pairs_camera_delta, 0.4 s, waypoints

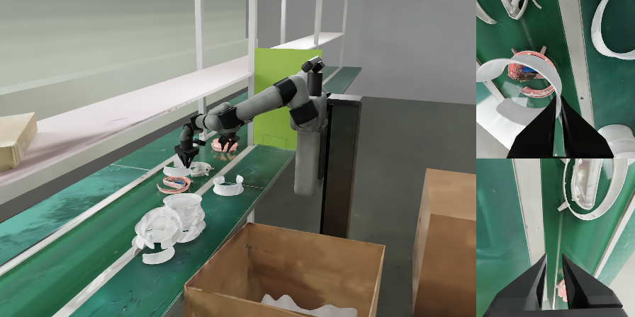R -69 -45 2273, -28 86 43, -90 -39 20, 26. L -235 33 1958, -4 91 41, 79 28 -55, 8. Camera 829, 0 -94 -34

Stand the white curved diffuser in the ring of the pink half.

R: position x=+0 y=-1 z=+0 rotation rx=-0.2 ry=-0.5 rz=+0.6 grip=+1 | L: position x=-24 y=+23 z=+18 rotation rx=+0.0 ry=+1.5 rz=+0.4 grip=-6
